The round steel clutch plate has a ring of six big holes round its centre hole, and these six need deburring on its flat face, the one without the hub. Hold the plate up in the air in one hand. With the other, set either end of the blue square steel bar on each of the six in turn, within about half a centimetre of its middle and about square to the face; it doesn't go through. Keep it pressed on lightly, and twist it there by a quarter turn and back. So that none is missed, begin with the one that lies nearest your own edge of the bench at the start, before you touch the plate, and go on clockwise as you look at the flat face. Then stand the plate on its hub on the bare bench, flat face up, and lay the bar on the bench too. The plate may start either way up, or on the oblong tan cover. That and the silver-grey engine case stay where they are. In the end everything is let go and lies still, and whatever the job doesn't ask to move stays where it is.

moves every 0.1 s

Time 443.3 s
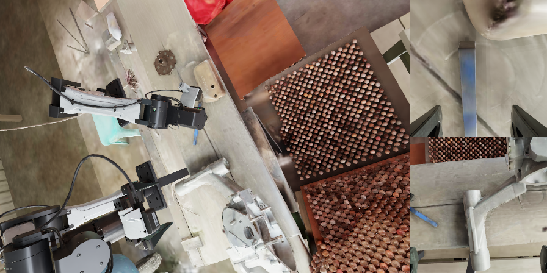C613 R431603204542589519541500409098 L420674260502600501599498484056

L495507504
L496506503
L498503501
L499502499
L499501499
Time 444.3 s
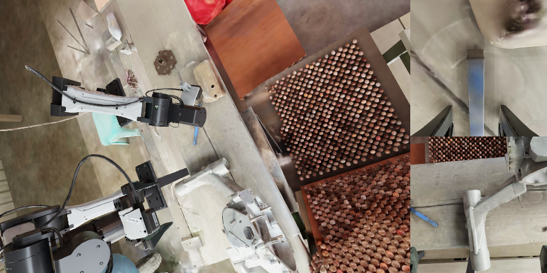C613 R431603204542589519541500409098 L419675261501600500599499484027

L500500500501500501463
L500500500501500500483
L499500500501500501491
L499500500501500501491
L499500500501500501491
L500485500500499500491
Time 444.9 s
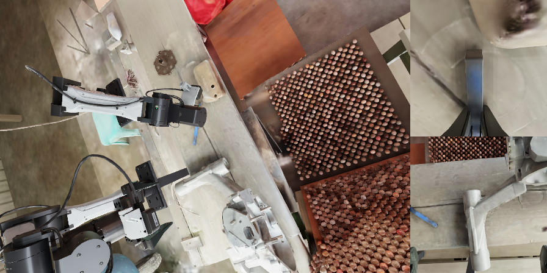C613 R431603204542589519541500409098 L419675261500600500599500484010

L500470501
L500465501
L502457503494497495491
L500454507489495492491
L498450511484493488491
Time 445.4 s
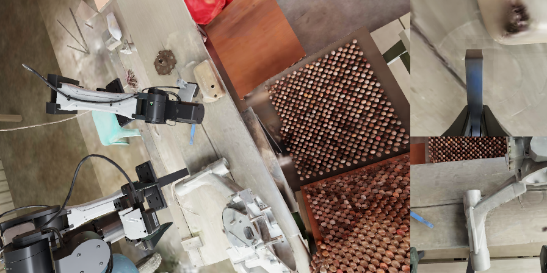C613 R431603204542589519541500409098 L418668263499600497599501487010

L498447512480492484491
R494506513505498498460 L498451509480494483491
R488513525509497496460 L503457504480496482491
R484515533512496495471 L506463500482498482491
R484510539516495493491 L507465499482499481491
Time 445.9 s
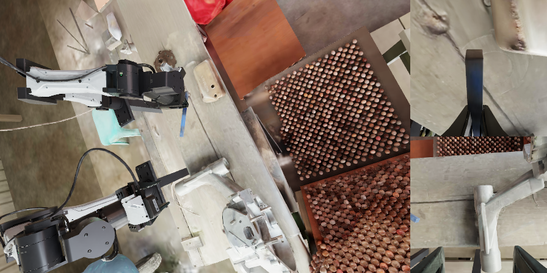C613 R426610210541588525545504411053 L415658269512597479599488500010

R488507540519496492495 L507463501483499480491
R490509539519496493500 L508461501484499479491
R490509541520495494500 L509463502484499477491
R490507543520495495500 L508467502484500476491
R490506541520495495500 L508471502485501476491
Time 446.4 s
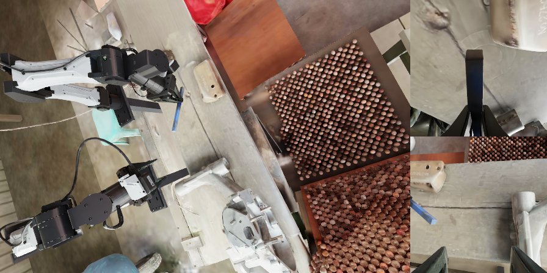C613 R419617222542581541551517416051 L413653273524591466597477508010

R489505542520494496500 L510473503486501475491
R489506542521494497500 L512473503487501472491
R490504540520494498500 L512473503488502472491
R489504541520493499500 L513472505488502471491
R489502540520493499500 L515471505489503470491
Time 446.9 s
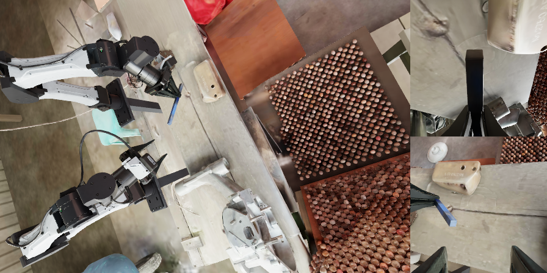C613 R412626237536571560559533426051 L411654277541579455591463518010

R489501538519493499500 L514471504491503470491
R494495528516495499500 L514470501493504474491
R496492525515496499500 L514468500495504474491
R495491522513496499500 L514467500496504475491
R492495522512495499500 L510470501496504476491
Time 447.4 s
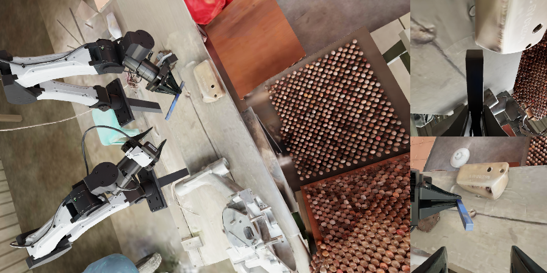C613 R409629246531563571562543435051 L411655279553569451585452522010

R493496519510495500500 L510470501497504478491
R495495516510496499500 L510470500498504479491
R496494514509496499500 L510470500498504480491
R495495513508496500500 L509470500498504480491
R494495513508496500500 L509470500499504481491
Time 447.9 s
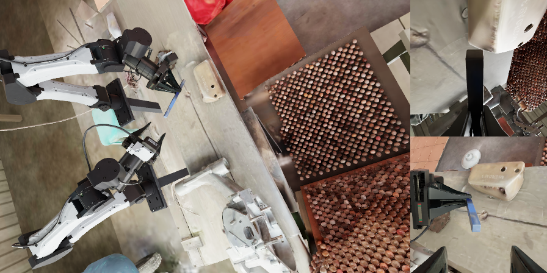C613 R407630250528559576564548440051 L411655281558564449581446525010

R494496513507496500500 L508471500499504481491
R495497511506497500500 L508470499499504482491
R497495508505498500500 L508471498500504483491
R499494506504498499500 L508471497500504484491
R499495505504498499500 L508471497501504485491
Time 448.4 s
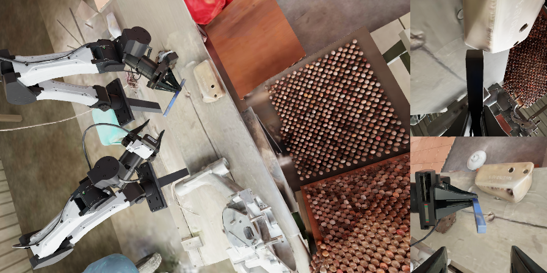C613 R406630252526556578565550442051 L412654281560561448579443525010

R499496505503498499500 L507471497500504485491
R499496504503499500500 L507475498500503487491
R498497503 L505483499500503491491
R498498502 L503493499500501496491
R499499501
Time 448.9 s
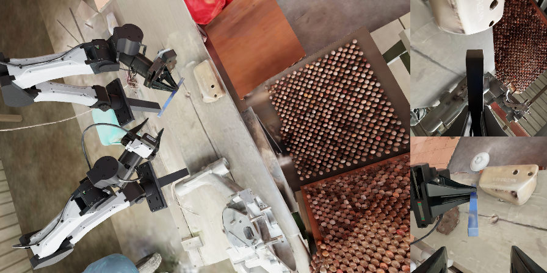C613 R405630253525554580565551444051 L414647280565553446572434522010

R500499500
R500500500
hold
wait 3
R502504509501499499500
R504509518501498500500
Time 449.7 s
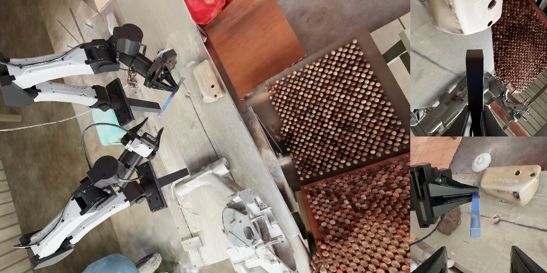C613 R405630254524554581566552446051 L414647280566553446572434522010

R507514526
R510515529
R512513527
R514509524502502497500
R514507520502503496500
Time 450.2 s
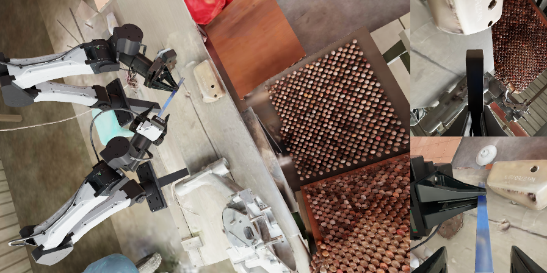C613 R406638265519555581566554448051 L414647280566553446572434523010

R512503513502503497500
R510502511502503497472
R509503510501503497472
R508505510500503498484
R508506509
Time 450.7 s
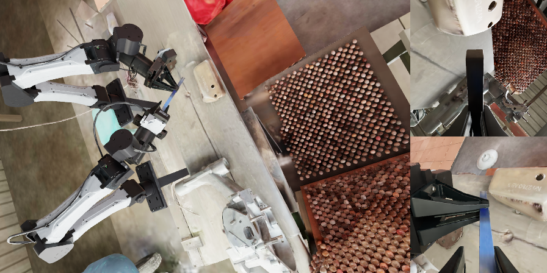C613 R408639269521553582567553448023 L414647281566553447572434523010

R508505508
R508504508
R508504508
R508502506
R507500504
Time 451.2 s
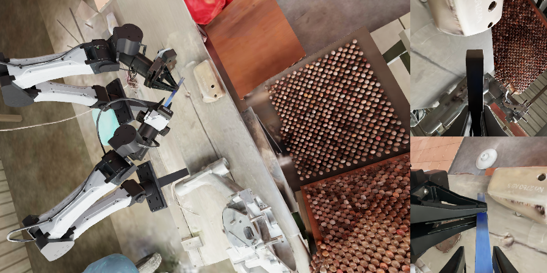C613 R409642272521554582566553448023 L414647281566553447572434523010

R506498503
R506498502
R505498502
R505498501
R504497502
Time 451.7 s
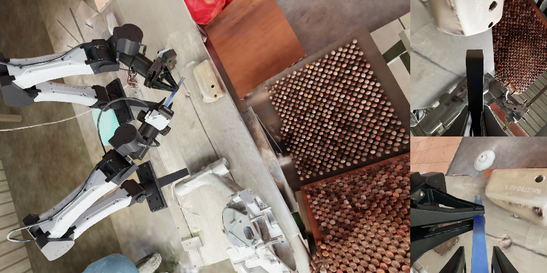C613 R409642272523554581566553447023 L414647281566553447572434523010

R503496502
R502496502
R501496501
R500498501
hold
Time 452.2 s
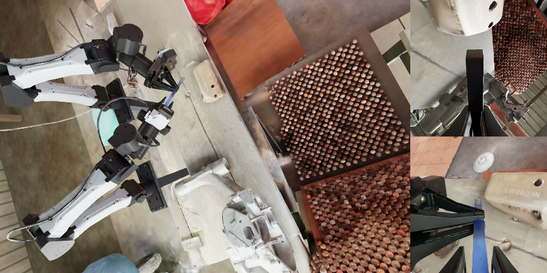C613 R410641272524553581566552446023 L414647281566553447572434523010

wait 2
R500499500500499500478
R500499500500499500478
R499499501501499500491
R499499501501499500491
R499499500501499500491
L500501500500500500530
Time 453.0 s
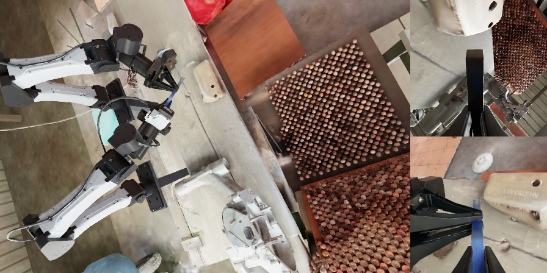C613 R410641272524554581566552446010 L414647281566553447572434523013

L500501500500500500530
L500501500500500500523
hold
hold
hold
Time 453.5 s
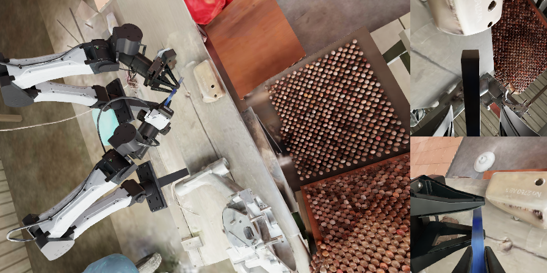C613 R410641272523553581566553447010 L414647281566553447572434523038

L490494509
L480486518501501500500
L481486516
R496491488 L482486513503504497523
R493483476499499499491 L484489509505507494523
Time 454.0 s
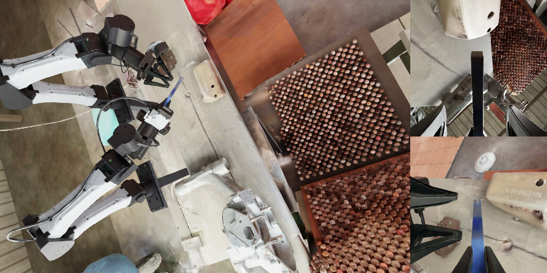C613 R410640271523553582567553447010 L408645286567554448571433522055

R490482472 L485491508505508494512
R489483473494496495491 L485494511510509490500
R487490477489492493491 L486496510514512487500
R486492481484489490491 L485498510517514484500
R489485484484486486491 L483501510518515483500
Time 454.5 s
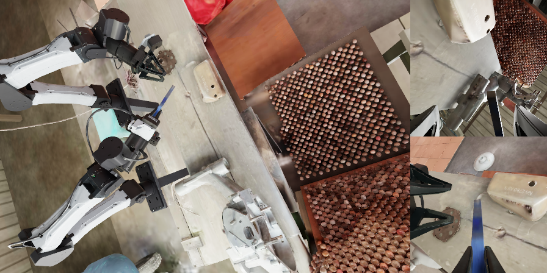C613 R407633264523554581573545449010 L403644291568553450565425508061

R489481487484485483491 L482505509519516482500
R489482487483484482491 L481507508519516482500
R488485485482484482491 L481507508519516482500
R488486485481483482491 L482505508520516481500
R488487484481483482491 L483505508520515481500
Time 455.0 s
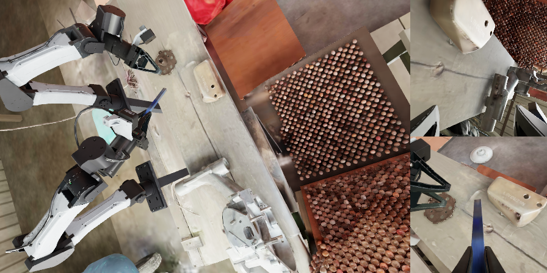C613 R404623262520561577590520460010 L397647297571552452548415479061

R489487484481482482491 L483506507520515481500
R489489484481482483491 L483506507520515481500
R489491484480482484491 L483505508520514481500
R489492484480481484491 L483506508520514481500
R489492483480481485491 L483507507519514481500
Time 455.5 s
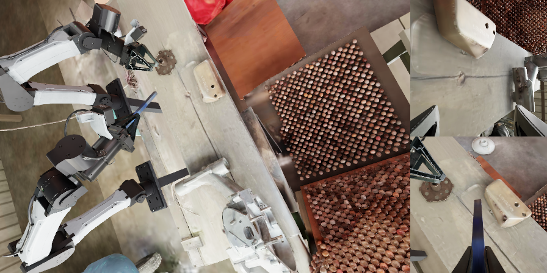C613 R401614259518568571598491484010 L391649303576549456523418448061

R489492483480481485491 L484508506519513481500
R488492483480480485491 L484508506519513482500
R488492482480480486491 L484508505520512482500
R488492481480480486491 L485506506520512481500
R488492481481480486491 L485507505520511481500
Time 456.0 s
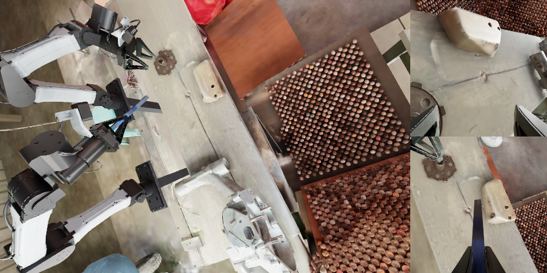C613 R399606257517575564595470511010 L385652309580545460500434425061

R488493481480479487491 L485507506520510482500
R488493480480479487491 L485506505520509482500
R488493480480478488491 L485505506520509482500
R490499481483484492491 L486505505520508482500
R492505483487491496491 L486505505520508482500
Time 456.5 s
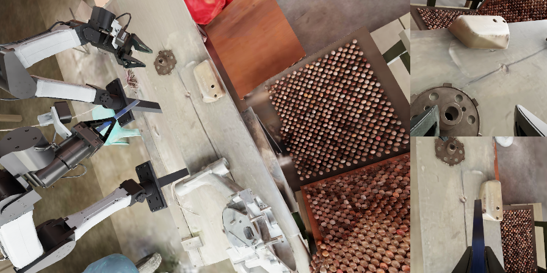C613 R396599255515581557583458537010 L379655314585541466482461410061

R494510484489496499491 L491502500514506486500
R495510487491498501491 L492501500512505488500
R496509489493499501491 L492500499511505489500
R497507490494500501491 L491501501510503489500
R497506492495501501491 L494500499505503491500
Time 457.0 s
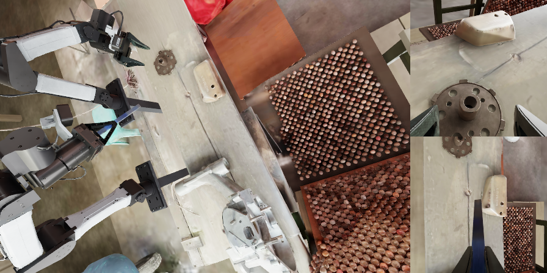C613 R395601252515584553581459542010 L375657317588538470474484405061

R498504494496501501491 L495499498505502492500
R498502497 L495499498504502492500
L494500500505501492500
L493501499505501491500
L495500497502501493500
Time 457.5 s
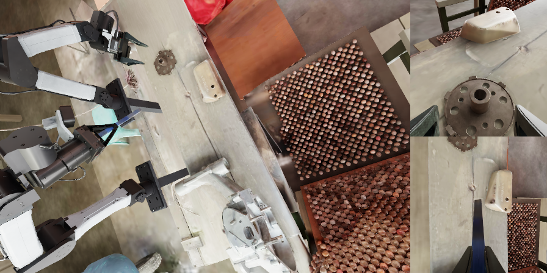C613 R395602251514585550581461543010 L373658319589535473471500404061

L497498495499501495500
L499497494496500496500
L499497494494500497500
L499497494493499497500
L499497494492499498500
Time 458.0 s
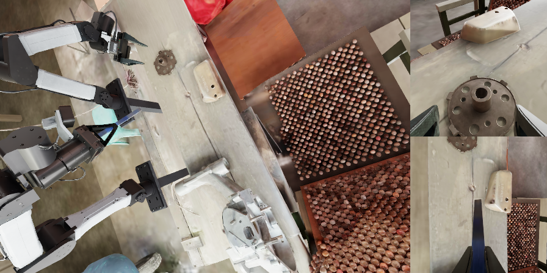C613 R395602251514585550581461543010 L373658319590534473470504405061

L499497495493499498500
L500498496495500499500
L500499497497500499500
hold
hold
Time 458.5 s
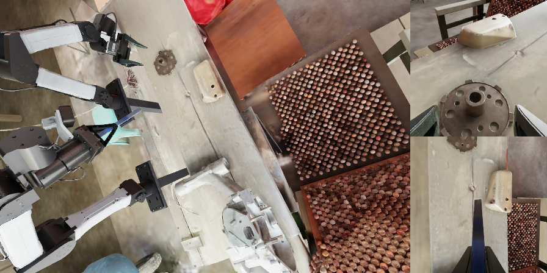C613 R395602251514585550582461543010 L373657318591531471470499405061

hold
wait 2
L506508500
L512516498
L517522498
L520523499
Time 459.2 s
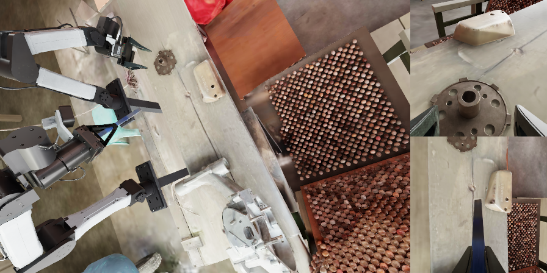C613 R395602251514585550582461543010 L375662315590531470470497405061

L515514506
L514511509504498499500
L514509509504498499500
L512508504503499499500
L512508504
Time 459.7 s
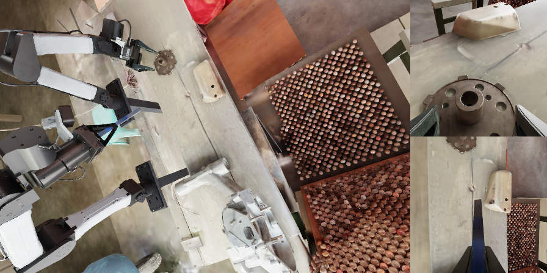C613 R395601251514585550582461543010 L379667315591531471471496404061

L512507505503499499500
L512507504503500499500
L509504504503500499500
L509503505504499499500
L509504504504499500500
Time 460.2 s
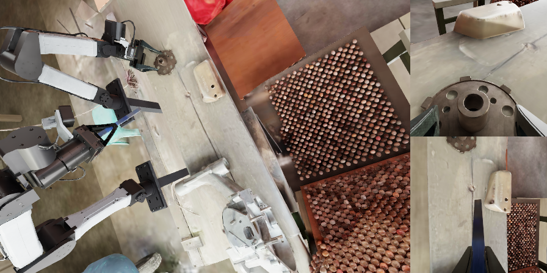C613 R395601251514585550582461543010 L382669315591530472472496404061

L510506502503500500500
L510506504504500500500
L507505505504499500500
L505503505504499500500
L504501506505499500500
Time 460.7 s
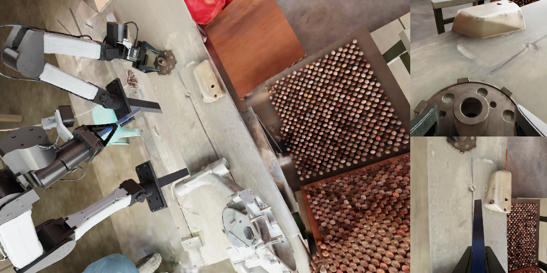C613 R395601251514585550582461543010 L383670314591530471471495404061

L504501505505500501500
L504501504504500501500
L503502504504500501500
L503501505504499501500
L502501504503499501500
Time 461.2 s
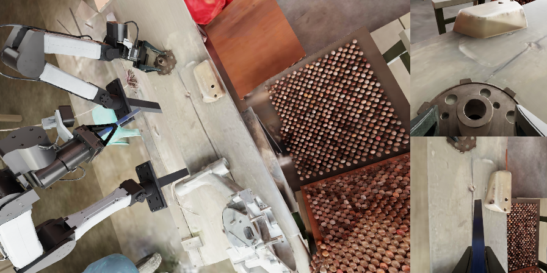C613 R395601251514585550582461543010 L384671315591530472471497404061

L501501503
hold
hold
hold
hold
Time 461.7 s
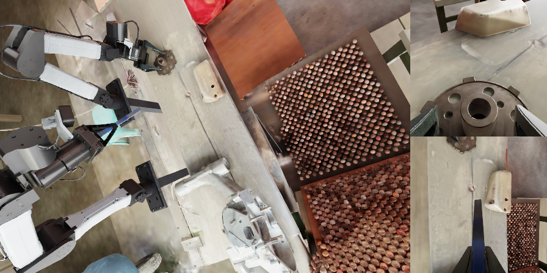C613 R395601251514585550582461543010 L384671315591532473472498404061

L500499500500500499460
L500499500500500499460
L500499500500500499460
L500499500500500499474
L500499500500500499475
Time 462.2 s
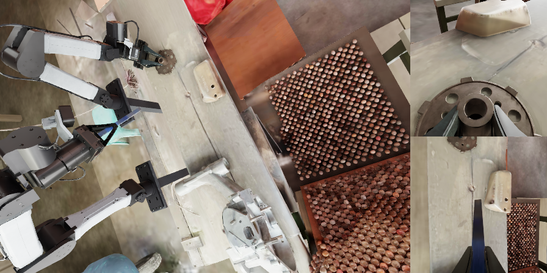C613 R395601251514585550582461543010 L384671316591532473472498404026

L500499500500500500475
L500484499
L501470499499501500490
L502464496494501501490
L504465494488502502490
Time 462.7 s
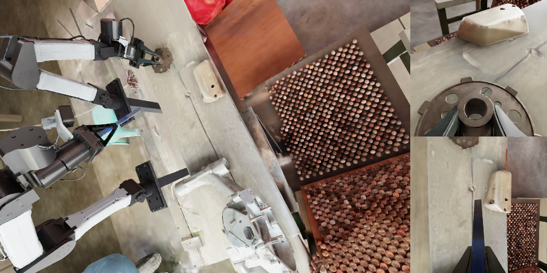C613 R395601251514585550582461543010 L384665315591533473473498404026

L506476489480502505490
L506483485474502507490
L506484483472502508490
L507483484472502508490
L507482485472502509490
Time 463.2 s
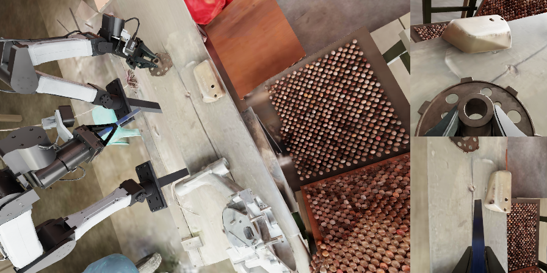C613 R395601251514585550582461543010 L386661311586534463473470409026

L507482484471502509490
L507483484470501510490
L507484483469501511490
L507483482469501511490
L507482483469501511490
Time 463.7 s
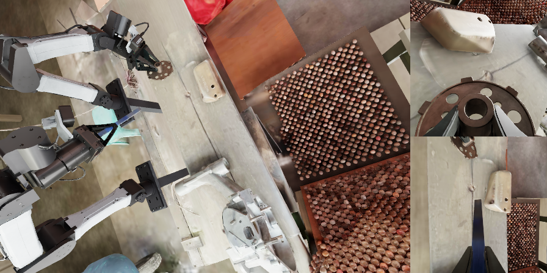C613 R395601251514585550582461543010 L388659305580535452479441422026

L507481483469500511490
L508480483469500512490
L508479483469500512490
L509478484469500513490
L508478484469500513490
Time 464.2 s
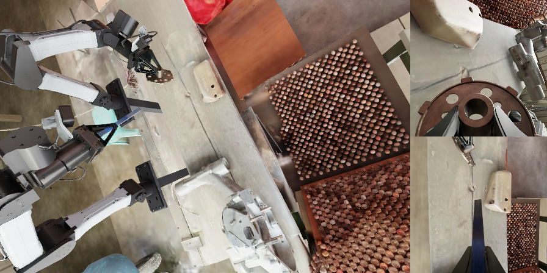C613 R395601251514585550582461543010 L390657300574534441492418443026

L508478484469499514490
L507478483469499515490
L507477483469499516490
L508477484470499517490
L508477484470499518490
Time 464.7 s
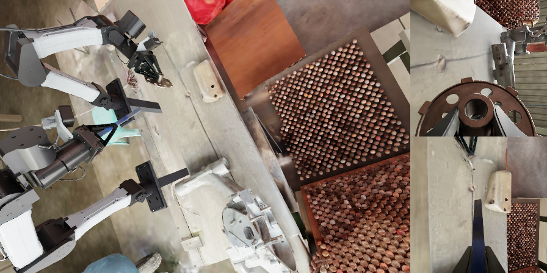C613 R395601251514585550582461543010 L392655295567531433508407465026

L508478484470498519490
L507478484470498520490
L507478484471498520490
L508477485471498521490
L508477485472498522490
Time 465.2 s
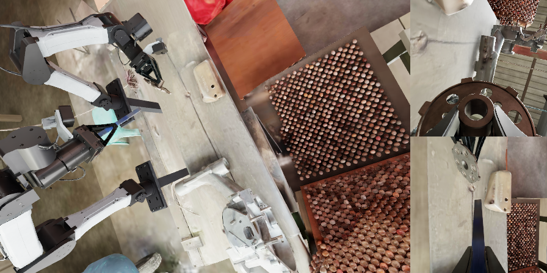C613 R395601251514585550582461543010 L394652289559528424532406490026

L508477485472498523490
L507478484472498523490
L507478484472497524490
L507478484473497525490
L508477485473497526490
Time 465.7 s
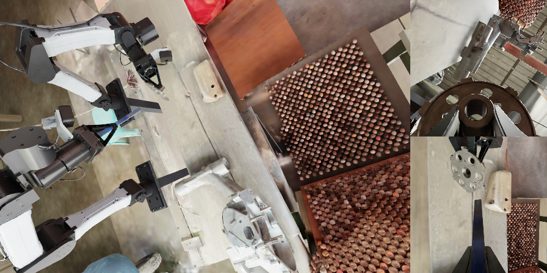C613 R395601251514585550582461543010 L396649283551524418555417510026

L509477486474498527490
L509478486474498528490
R505496512501498499491 L507478486475498528490
R509492522501496498491 L506478487477497527490
R510492525501496498491 L505479490480497523490
